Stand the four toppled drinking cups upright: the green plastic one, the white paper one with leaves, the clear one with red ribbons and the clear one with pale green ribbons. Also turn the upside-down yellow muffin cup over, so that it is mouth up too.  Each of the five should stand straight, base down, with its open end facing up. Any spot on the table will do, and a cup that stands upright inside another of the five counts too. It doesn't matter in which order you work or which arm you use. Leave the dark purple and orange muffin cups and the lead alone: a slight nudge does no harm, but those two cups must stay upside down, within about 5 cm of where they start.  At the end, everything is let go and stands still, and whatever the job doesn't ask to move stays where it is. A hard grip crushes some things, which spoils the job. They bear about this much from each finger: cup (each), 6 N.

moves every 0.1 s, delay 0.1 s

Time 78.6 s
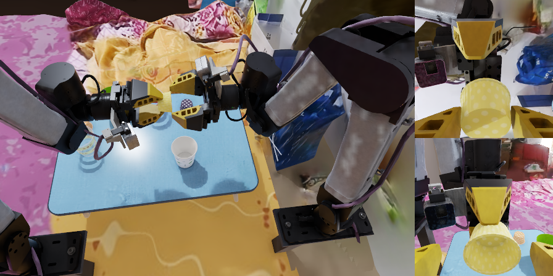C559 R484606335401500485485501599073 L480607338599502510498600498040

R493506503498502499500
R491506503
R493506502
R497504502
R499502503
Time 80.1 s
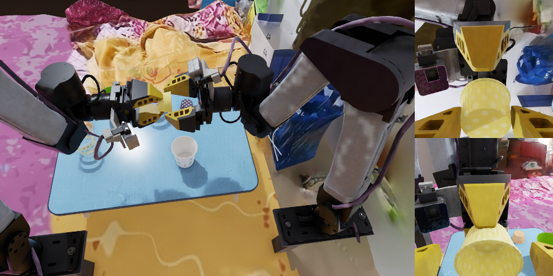C559 R481608335401501487487502599073 L480608338599502510498600498040

R501500500500500500471
R501500500500500500485
hold
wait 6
R500500499500499500505
R500500499500499500505
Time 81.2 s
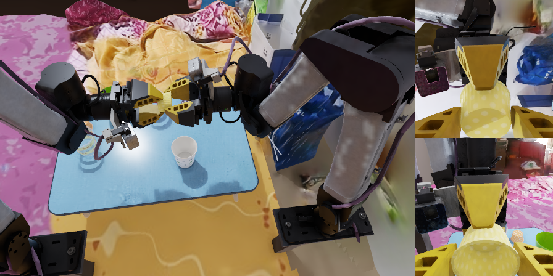C559 R481608336401501488488502599046 L480608338599502510498600499040

hold
hold
hold
hold
R500500500500500500494
R500500500500500500494
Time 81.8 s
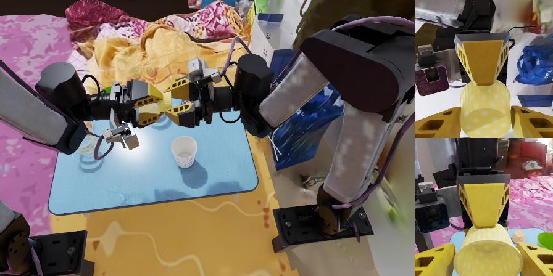C559 R481608335401501487487502599047 L480607338599502510498600499040

hold
hold
hold
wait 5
L500500500500500500531
L500500500500500500531
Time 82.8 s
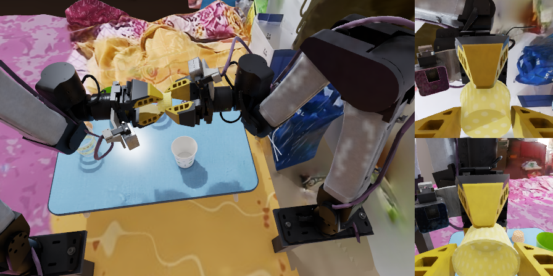C559 R481608336401501487487502599045 L480608338599502510498600499053

L500500500500500500517
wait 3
R503504499500500499500 L490500499
R506508498500500497500 L480500497
R506511497501500494500 L471500496500499500500
R504513495501500491500 L467499493
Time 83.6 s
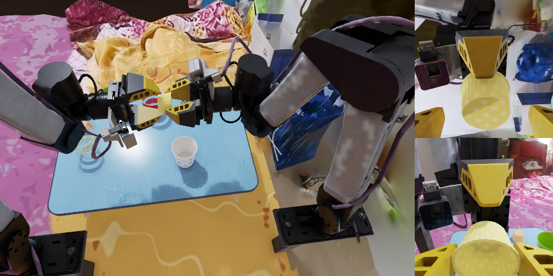C559 R481609335401502487487503599045 L475608340599502513498600497070

R503511495502500489500 L464495495501497500500
R503508495503501489500 L462490500503494499500
R502507497503501490500 L466489501503493499500
R500509498502501489500 L466491503502493500500
R498510498502501488500 L466490504502494500500
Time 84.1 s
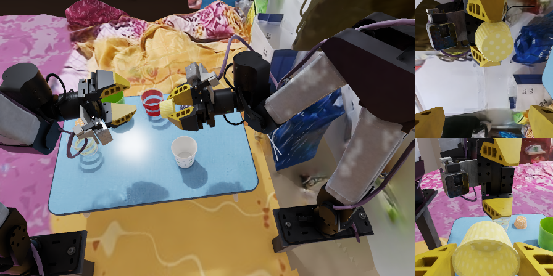C559 R483613334402515487487504599045 L460608343597502525499600497070

R497507498503501489500 L463490506502493500500
R497507497504501488500 L462492508501493500500
R497509497504501487500 L463491509501494500500
R497509496504501486500 L464489511501494500500
R497511496504501485500 L463489512502493500500
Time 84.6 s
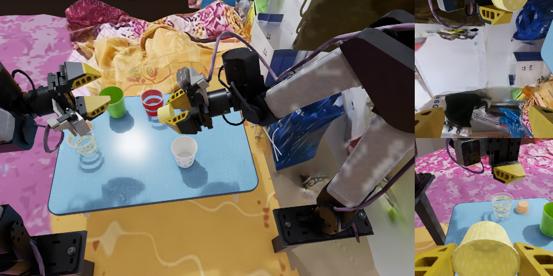C559 R481616333405529487487505599045 L443606349592502539499600497070

R497512495505500483500 L463490512501492500500
R497513495505500483500 L465491511501492500500
R496517493505500480500 L467492511499491500500
R496521492505501476500 L469493511499489500500
R494524491506501473500 L480495507499492500500
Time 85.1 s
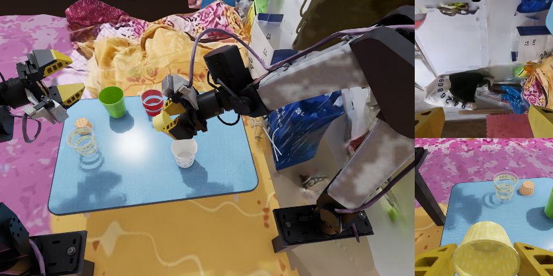C559 R478622330413548487487504599045 L428604354585502552500600497070

R494528491506501471500 L490494503501496500500
R496535491505501469500 L498493500
R499542490504501467500 L499493500
R501543490504501467500 L499493500
R501540490504501467500 L499493500
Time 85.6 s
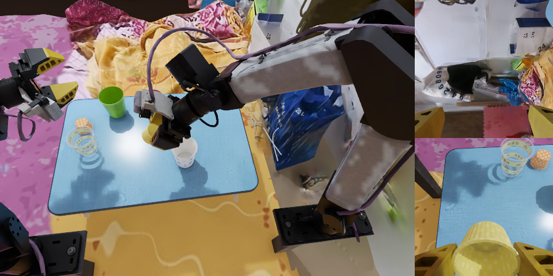C559 R472631326434574489487502599045 L425604355584502555500600496070

R501537491505501468500 L499494500
R502536492505502468500 L499494499
R504536492505502467500 L499495499
R506535492504502467500 L499496499
R508533493504502467500
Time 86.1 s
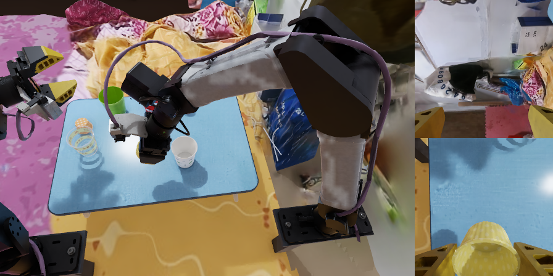C559 R467643323462592494486501599045 L425602355583501555500600498070

R511531493504502467500
R513527493503502470500
R516525493503502472500
R517524493502501476500
R516524494502501481500
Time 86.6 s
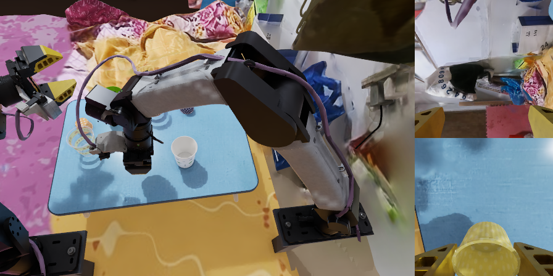C559 R464653321490599499487500599045 L425602355583501555499600498070

R516519494501501485500
R515517495501500489500
R512513497500500492500
R509512498500500494500
R508512497500500495500
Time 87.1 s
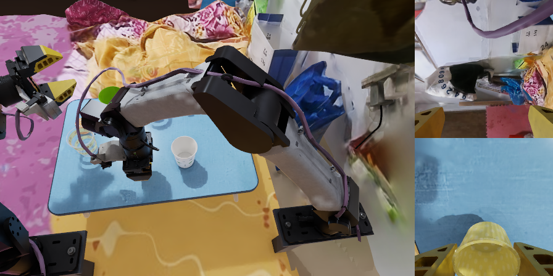C559 R465659320498600499488501599045 L425602355583501555499600498070

R507513498501499495500
R507513498501499496500
R507514497500499496500
R507512497500499496500
R509511496500499495500
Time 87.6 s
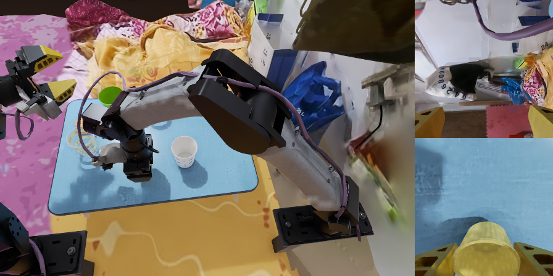C559 R465661320498600499489500599045 L425602355583501555499600498070

R511509496500499494500
R511507496500499494500
R511507496500499494500
R511507496500499494500
R509506496500499495500
R508504497500500496500
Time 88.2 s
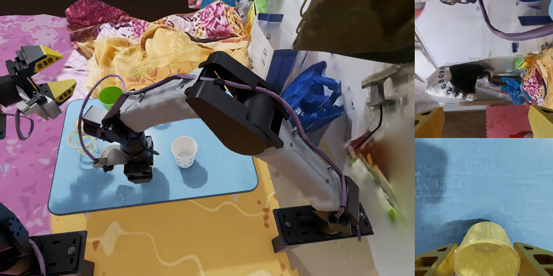C559 R466663320500600500488500599045 L425602355583501555500600498070

R505501498
R503500499
R502500500
hold
hold
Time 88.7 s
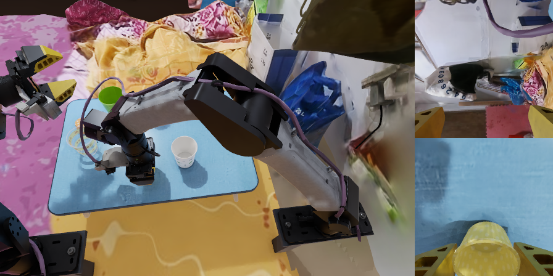C559 R467663319503600500488501599045 L425602355583501555500600498070

hold
R500500500500500501526
R500500500500500501526
R500500500500500500514
hold
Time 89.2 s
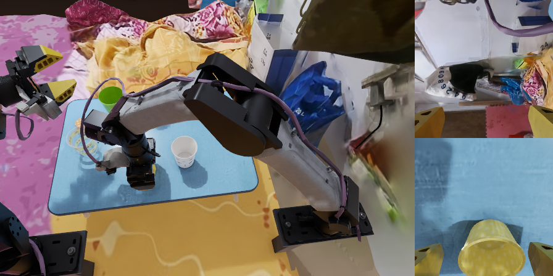C559 R468664319503600500488501599070 L425602355583501555500600498070

R498498501
R498498501
R498483501
R498468501
R501456501
R502446503
R514443505501500504500
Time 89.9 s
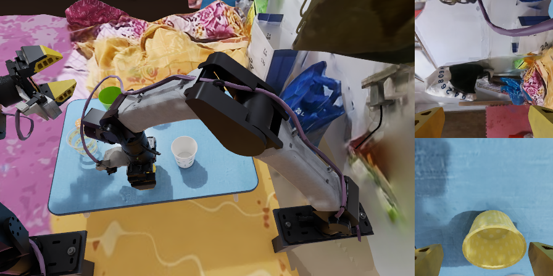C559 R469659319506600498488502599070 L425602355583501555500600498070

R525444507501500504500
R537454507501499503500
R543464509
R540473509
R524480507501498502500
